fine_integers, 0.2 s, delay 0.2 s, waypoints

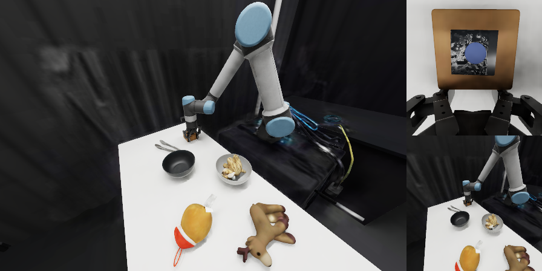R 417 -302 24, 0 1 -100, -100 1 0, 55. Camera 698 354 524, -40 -72 -56, -85 52 -6
41663,-30173,2380,-22108,22226,101,5477

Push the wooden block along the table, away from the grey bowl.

41686,-32060,2380,-22164,22154,-13,5463
